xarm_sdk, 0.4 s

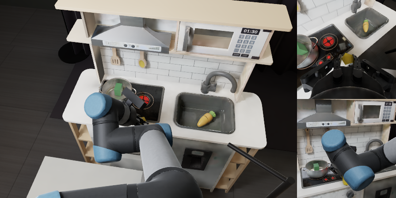R 327 119 41, 44 -34 -83, -61 -79 0, 36. Camera -202 2 856, 61 10 -78, 17 -99 0
arm.set_servo_cartesian([327.2, 118.8, 41.3, 179.7, -33.6, -37.4])
arm.set_gripper_position(358)

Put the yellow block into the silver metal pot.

arm.set_servo_cartesian([327.4, 120.1, 45.6, 180.1, -33.7, -37.5])
arm.set_gripper_position(3)
